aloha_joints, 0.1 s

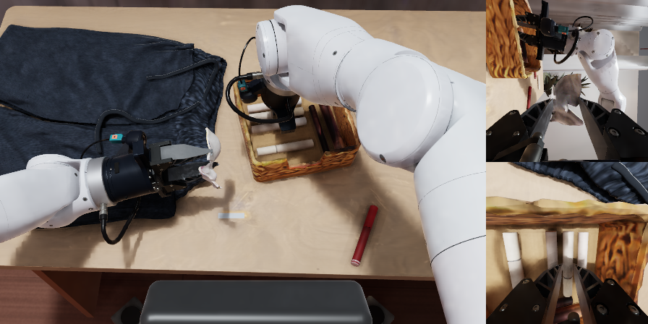R joints -2 -94 -60 -38 62 13 43, 571 -48 23, 21 4 -98, 96 17 21, 14. L joints 32 -42 19 -69 -127 33 -68, 392 63 154, 14 -98 13, -1 13 99, 38. Camera 8 3 851, 48 1 -88, 0 -100 -1
[0.560, -0.733, 0.325, -1.210, -2.220, 0.584, -1.190, 0.47, -0.043, -1.635, -1.045, -0.670, 1.073, 0.223, 0.744, 0.17]

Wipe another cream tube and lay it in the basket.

[0.560, -0.733, 0.325, -1.210, -2.220, 0.584, -1.190, 0.00, -0.043, -1.638, -1.047, -0.663, 1.070, 0.214, 0.750, 0.35]
